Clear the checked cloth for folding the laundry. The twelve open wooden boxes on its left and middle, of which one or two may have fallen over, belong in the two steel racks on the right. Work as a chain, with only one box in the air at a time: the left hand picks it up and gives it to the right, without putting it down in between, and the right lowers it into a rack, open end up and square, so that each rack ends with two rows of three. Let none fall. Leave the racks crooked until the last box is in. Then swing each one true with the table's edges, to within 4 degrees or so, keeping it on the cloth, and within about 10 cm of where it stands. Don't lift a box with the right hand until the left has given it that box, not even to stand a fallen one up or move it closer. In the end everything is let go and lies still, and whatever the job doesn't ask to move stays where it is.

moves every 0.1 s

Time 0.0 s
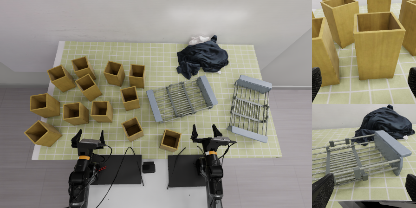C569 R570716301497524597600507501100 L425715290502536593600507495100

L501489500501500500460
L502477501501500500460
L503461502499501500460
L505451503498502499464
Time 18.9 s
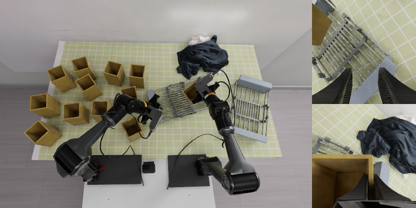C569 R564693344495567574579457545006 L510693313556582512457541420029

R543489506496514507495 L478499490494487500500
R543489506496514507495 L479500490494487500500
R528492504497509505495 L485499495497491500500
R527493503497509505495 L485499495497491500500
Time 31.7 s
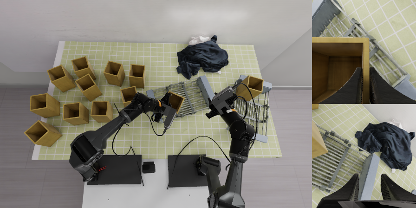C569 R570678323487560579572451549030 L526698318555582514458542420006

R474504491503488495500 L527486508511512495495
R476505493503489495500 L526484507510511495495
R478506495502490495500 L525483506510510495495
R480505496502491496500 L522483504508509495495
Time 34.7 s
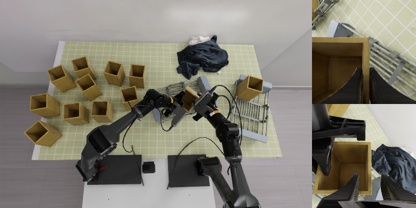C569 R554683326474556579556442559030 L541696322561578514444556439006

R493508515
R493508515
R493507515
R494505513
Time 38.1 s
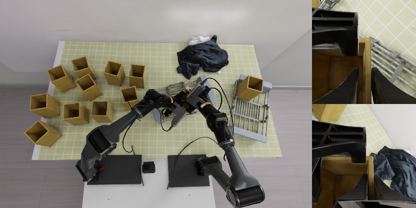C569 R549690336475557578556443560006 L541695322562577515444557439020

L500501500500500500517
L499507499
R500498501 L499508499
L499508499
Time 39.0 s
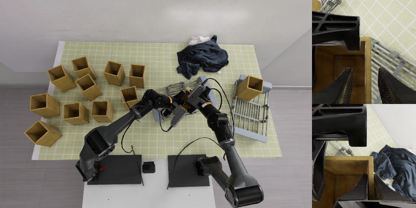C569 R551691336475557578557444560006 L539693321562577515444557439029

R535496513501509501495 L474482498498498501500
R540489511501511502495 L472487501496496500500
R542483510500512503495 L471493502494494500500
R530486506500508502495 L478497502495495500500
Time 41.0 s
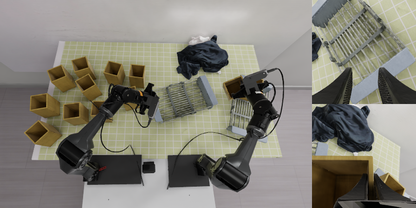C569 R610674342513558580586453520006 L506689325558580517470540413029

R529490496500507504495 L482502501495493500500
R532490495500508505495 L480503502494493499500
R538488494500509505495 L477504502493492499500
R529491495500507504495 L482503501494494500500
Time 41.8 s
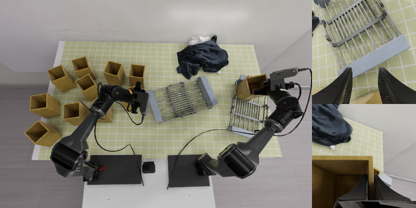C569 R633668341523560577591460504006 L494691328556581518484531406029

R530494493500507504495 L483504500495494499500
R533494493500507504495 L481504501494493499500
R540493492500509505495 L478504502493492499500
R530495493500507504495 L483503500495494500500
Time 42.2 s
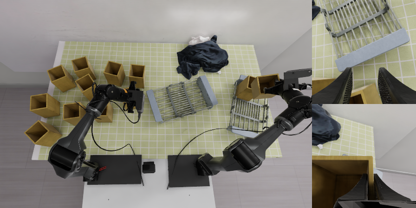C569 R645667340527560575593463496006 L488692329555581518492527404029

R530496493500507505495 L483504499494494500500
R533497493500507505495 L481505500494493500500
R539497492501509506495 L478506501493492499500
R530498493500507505495 L483504500495493499500
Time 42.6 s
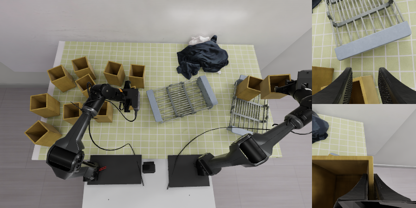C569 R657666339531561573594467488006 L483694330554582518499522403029

R530502494500507505495 L484504499494494499500
R532505496500508506495 L482505500494493500500
R538507496500509507495 L479506500493492500500
R528506495500507506495 L484505499494494500500
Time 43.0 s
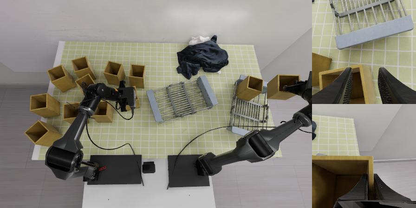C569 R669669340533563570594473480006 L477696331553583518507517402029

R524514498499507507495 L484505499494494499500
R522521503499507509495 L482506499494493499500
R524526506499508510495 L479508500493492499500
R517520504499506508495 L485506499494494499500
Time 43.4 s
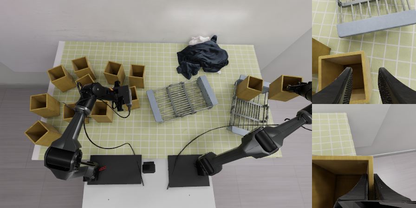C569 R677677341533567567594481473006 L472697331553583518515512402029

R511523507499505509495 L485506498494495499500
R506524510499504509495 L485507499493495499500
R504524512499504509495 L484508499493494499500
R502523512499503508495 L486509499493494500500
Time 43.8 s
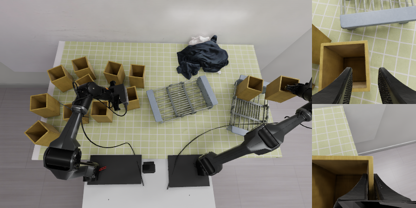C569 R681686344530571564594489468006 L467698332552583518521508403029

R500512508499502506495 L491508498494496500500
R498509505499501504495 L496509498494498500500
R496506504499501503495 L498511498494500500500
R496507504499501503495 L499512498495500500500
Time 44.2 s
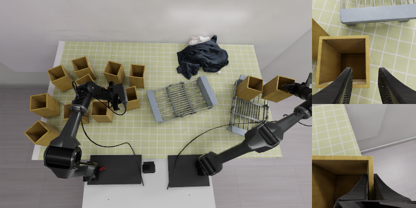C569 R681691347528573562594493467006 L466701332552584516523504403029

R497508503499501504495 L499510498495500500500
R497508503499501503495 L499508498496500500500
R497507502500501503495 L499508499496500500500
R497504502 L500508498496500500500
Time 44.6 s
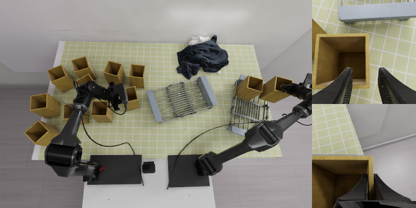C569 R681695348526575561594495466006 L466702332552584514523502403029

R498504503500501502495 L500507498496500500500
R498503503 L500506498496500499500
R497500502 L500505498497500499500
R497497501 L500504498
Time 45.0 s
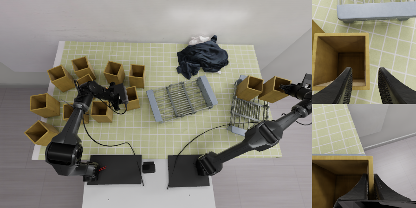C569 R681697348525575561594496466006 L466703332552584513523500403029

R497496500 L499503498
R497496500 L499503498
R497496500 L499503498
R497495500 L499503498
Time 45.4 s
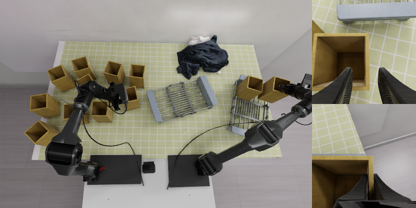C569 R681697348525575561594497466006 L466704332552584512523500403029

R498495500 L499503498
R499495499 L499502498
R499496499 L499501499
R499497499
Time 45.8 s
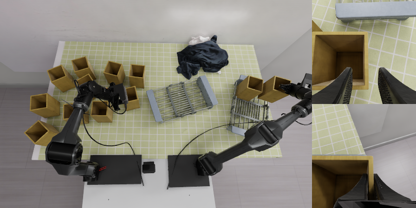C569 R680696348525575561594497465006 L466704332553584511523498403029

hold
hold
hold
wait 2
R498503503499499501495 L505509500
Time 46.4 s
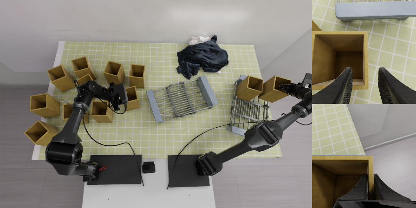C569 R680696348525575561594497465006 L466704332553584511523498403029

R497505506498499502495 L510518500500499500500
R496507508498499502495 L514525503
R496511508498499503495 L518527506
R498514506498499502495 L517523507
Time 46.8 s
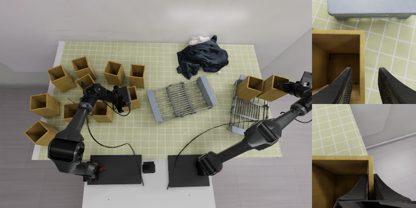C569 R679697351524576560594497467006 L470713331553585509524496403029

R499515504 L515519507
R502520503498500502495 L510512506
R504525504497500502495 L507508505
R505528504498499502495 L505504503
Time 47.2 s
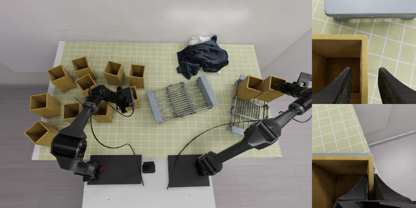C569 R678701351522578559594499467006 L472717332553584510524496403029

R505529503 L504501502
R504527503498499501495 L503500502
R503522503 L502500502
R503517503 L502500502
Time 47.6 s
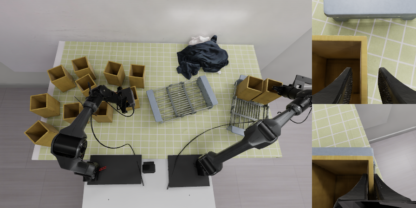C569 R679709351520580557594499467006 L473717333553584510524496403029

R502515503 L502500502
R502514503 L501500502
R501512503
R501511503
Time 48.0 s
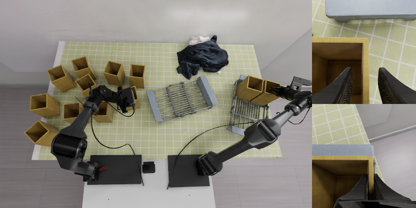C569 R679713351520580557594499467006 L473717333552584511524498403029

R501510503
R501507503
R501504503
R500502503
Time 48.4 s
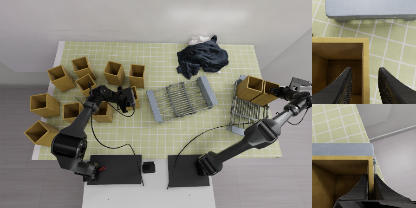C569 R679714351520580557594499467006 L473717333552584511524498403029

R500502503
R500502503
R500502503
R500502502
R501502501
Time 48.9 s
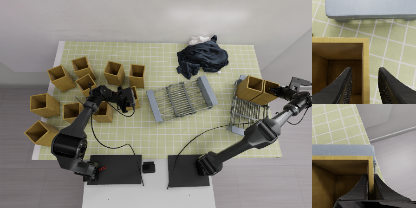C569 R679714352520579557595499467006 L473717333552584511524498403029

R501503500
R500502500
hold
hold
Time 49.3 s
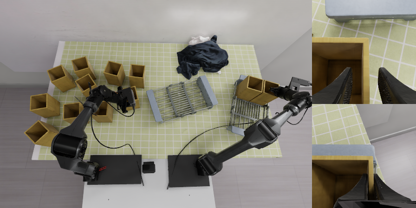C569 R679715352520579558595500467006 L473717333552584511524498403029

R500501500500500501525 L500500500500500500471
R501501500500500501525 L500500500500500500471
R500501500500500501517 L500500500500500500485
R499504499 L500500499500500500495
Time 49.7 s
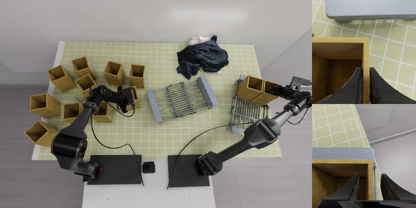C569 R679713353521578559595499467030 L473717333552584511524498403006

R499506498 L500500499500500500495
R499506498 L500500499500500500495
R499505499
R497496493 L501495499
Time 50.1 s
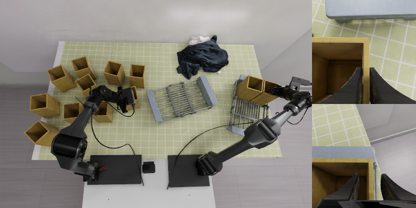C569 R679714353520579558595500468030 L473717333552584511524498403006

R495488487 L501491499
R492475481499499499500 L500484500
R489464477 L500478500
R491467480 L500477501
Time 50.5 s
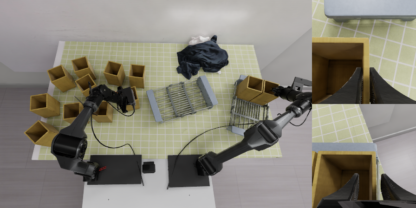C569 R676707348519579558595501468030 L473716333552585509525495403006

R485469492500496497500 L501473502503501500495
R478472502500492495500 L503470502505501500495
R472471508499490494500 L503468501505501500495
R478476507499492495500 L503473501505501500495
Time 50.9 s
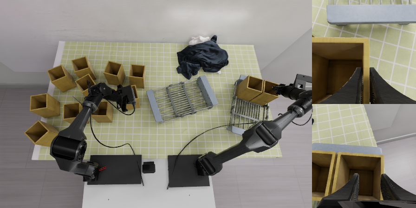C569 R671699349518578560597497475030 L474711332552585510524496403006

R475478511500491495500 L504473499506502500495
R472478514500489494500 L506472498506503500495
R469475517500488492500 L508470498507504500495
R475480513500491494500 L506473499507503499495
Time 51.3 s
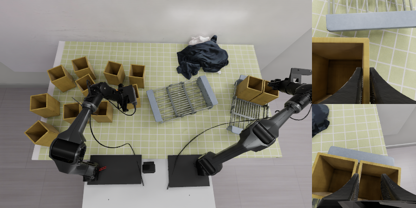C569 R662693354514577562599493486030 L476706331552585510521499402006

R474480514501490494500 L506473499507503499495
R471479514501489493500 L507472499507503500495
R467477516501488492500 L509470498508504500495
R474481512501491493500 L507474499507503499495
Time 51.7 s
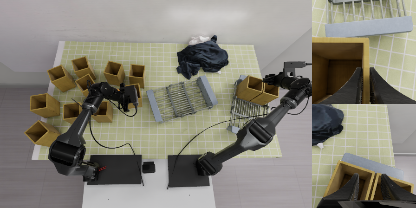C569 R654689358512576564599489495030 L478702330552585511518501402006

R471482511501490493500 L508474498507503499495
R468483510501489493500 L510474498508503499495
R464483511501488493500 L512471497509504499495
R473486509500491494500 L509474498508503499495
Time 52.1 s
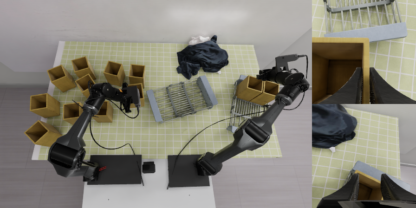C569 R643683363508574567598482509030 L482697328552584512514506401006

R471487507500491494500 L510476499508504499495
R466487506500490494500 L512477498508504500495
R461484506501488493500 L515476498509505500495
R471487504501491494500 L512478499508503499495
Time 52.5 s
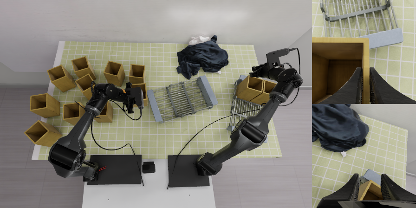C569 R632680366504573568595477520030 L486695327552584513509510401006

R470489502501490494500 L513479499508503498495
R466489501501490494500 L515479499509504498495
R461488501501488494500 L518478500510504498495
R470489501501491495500 L514478503509503498495
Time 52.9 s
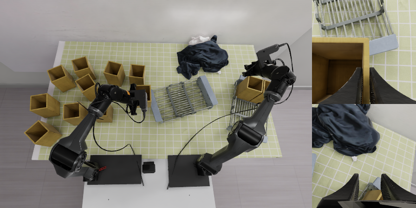C569 R620677367499573568591473531030 L491693325553584512503513401006

R470489498501491495500 L514480504509502498495
R466491495501490495500 L516482504510503498495
R460491494501488494500 L519484503510504498495
R469492495501491495500 L515485504509503498495
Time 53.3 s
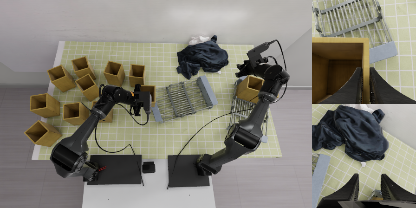C569 R611675366495573568587469539030 L495691323553584514499517401006

R469492494501491495500 L515485504509502498495
R466493491501490495500 L517485505509503498495
R461493488501488495500 L520486504509504498495
R471494491501491495500 L516486505508502497495
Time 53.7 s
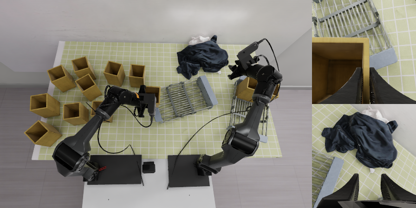C569 R598672363489573568579465550030 L501691322554583514494520402006

R471495489501491496500 L516486505509502497495
R467496485500490496500 L518486505509503497495
R463497482500489495500 L521487504510504498495
R471497486501491496500 L516486505509503498495
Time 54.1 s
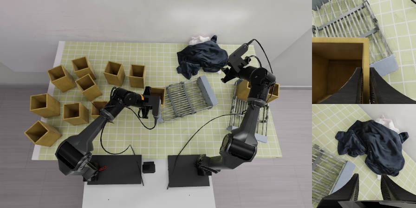C569 R588671360484573567573463557030 L506692321554583514490523403006

R472499483501491496500 L516486505509503497495
R471501480500490496500 L517486505509503497495
R466500477501489496500 L521487504510504497495
R474499483501491497500 L517486505509503497495
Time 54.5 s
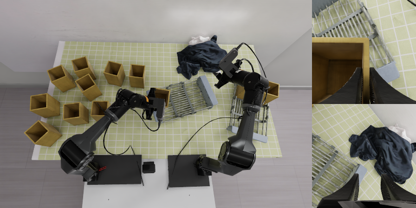C569 R577671353478573565563460566030 L511693320554583514485527405006

R474500481501491497500 L517486505509503497495
R472502477501490497500 L518486505509503496495
R467503472501488497500 L521487504510504496495
R475501479501491498500 L517486505509503496495
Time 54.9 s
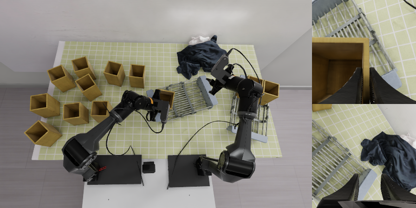C569 R568672346474574562554458573030 L517694319555582515481529406006

R475502478501491498500 L517486505509503497495
R473505475501490498500 L518486505510503497495
R469508470501488498500 L521487504510504496495
R478505477501491498500 L517486505509503496495
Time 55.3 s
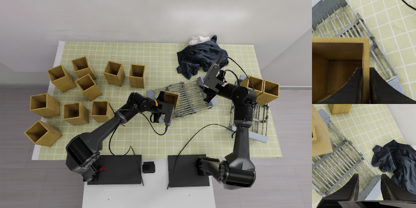C569 R559673337468574559545457578030 L522696318555582515477532408006

R479506478502492499500 L517486505509503496495
R479508477502492499500 L517486505509503496495
R478509477502491499500 L517486505509503496495
R481506481503492499500 L516486505509503496495
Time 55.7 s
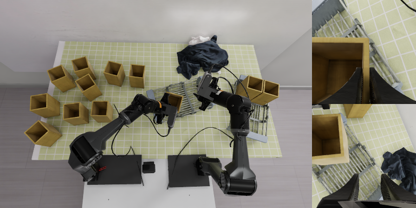C569 R553676330463575556537457582030 L526698317555582515473535410006

R486504487503494500500 L513484506508502496495
R489505492503496500500 L512484506508502496495
R490506496502497500500 L511483506508502496495
R491507498 L511483507508501495495
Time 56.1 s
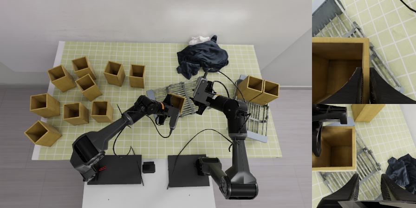C569 R549679326460574554532456584030 L528699316555582515470536412006

R493506499 L510483507508501495495
R494505500502499500500 L510483507508501495495
R496505500 L509483507507501496495
R496506499502499499500 L509484506507501496495
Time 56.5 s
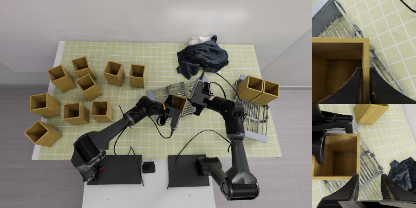C569 R546681326459574554531456584030 L530700316556581515469538413006

R496505499 L508483507507501496495
R498502500 L507482507507501496495
L505481508506500495495
R502500501 L505480508506500495495
